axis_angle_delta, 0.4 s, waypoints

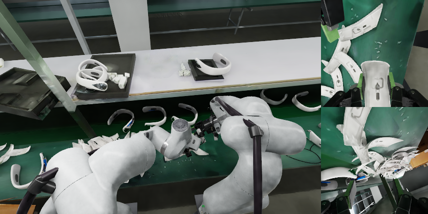R 431 -218 152, -1 78 -62, -90 27 35, 68. L 296 -149 196, 9 -19 -98, -98 -21 -5, 43. Camera -81 21 1073, 64 -4 -76, -10 -99 -3

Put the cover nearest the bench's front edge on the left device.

right position: -3.0 2.3 3.4; rotation: 0.53 0.76 -0.37 27.9; gripper: 6.8
left position: 3.0 3.3 5.5; rotation: -0.81 0.34 0.48 28.3; gripper: 0.4
